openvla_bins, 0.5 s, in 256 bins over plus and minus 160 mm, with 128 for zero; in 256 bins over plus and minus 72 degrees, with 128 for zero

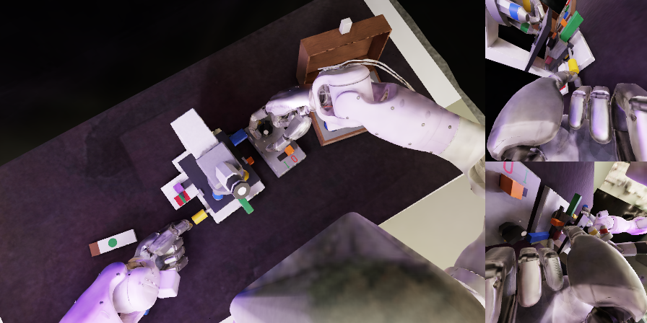R 50 -45 857, -36 73 57, 54 67 -52, 32, tips -57 -74 198, -51 -111 196, -28 -76 100, -9 -79 93, 10 -87 83. L -123 141 890, 80 -48 37, -26 28 92, 0, tips -40 92 188, -42 98 188, -23 75 103, -3 77 97, 16 85 87. Camera 952, 0 -20 -98

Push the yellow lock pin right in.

128 128 128 128 128 128 92 128 128 128 128 128 128 128 128 128 128 128 128 128 128 128 134 123 129 128 128 128 0 128 128 128 128 128 128 128 128 128 128 128 128 128 128 128
